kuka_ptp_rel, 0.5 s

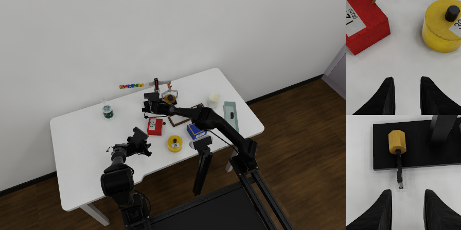R joints 46 144 -124 -37 57 74, 491 19 81, 58 -10 -81, -24 -97 -5, 25. L joints -6 79 -30 -73 37 113, 254 139 136, 34 -64 -69, -89 -46 -1, 21. Camera -316 243 1181, 53 -23 -81, -40 -92 0

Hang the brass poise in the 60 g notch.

R: PTP_REL {A1 -0.10, A2 1.34, A3 -0.77, A4 -0.89, A5 -1.66, A6 -2.61}
R: GRIP(23.7)
L: GRIP(20.0)
